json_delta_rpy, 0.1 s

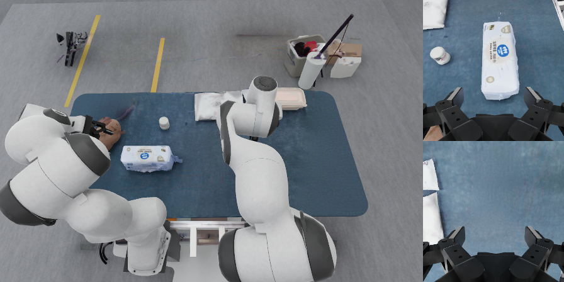R 371 -173 274, 8 0 -100, -100 -4 -8, 85. L 344 426 210, 9 -59 -80, -99 -2 -10, 85. Camera -161 -32 1160, 48 2 -88, 2 -100 -1

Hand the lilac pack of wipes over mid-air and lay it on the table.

{"left": {"position": {"x": -0.2, "y": 0.1, "z": -0.5}}}
